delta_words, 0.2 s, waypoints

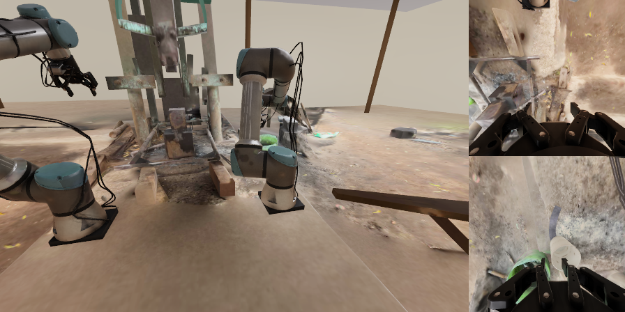R 161 356 1365, -1 97 22, -100 0 -3, 42. L -686 58 877, -10 88 46, -98 0 -20, 88. Camera 501, 0 38 92, 100 1 0

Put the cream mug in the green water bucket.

R right 2 down 30 away 8 open 1
